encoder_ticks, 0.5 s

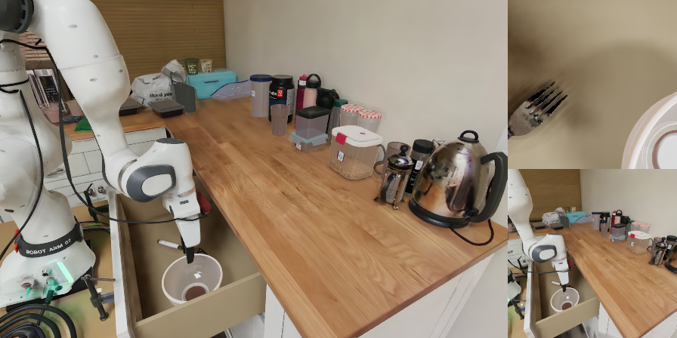R joints -30 2 3 -166 -45 170 64, 300 -122 -112, -3 -12 -99, -5 -99 13, 40. Camera 184 -720 484, 43 77 -48, 87 -49 0
1705,2071,2081,155,1539,3979,2780,40

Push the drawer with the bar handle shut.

1809,1691,1831,173,1926,3535,2242,41
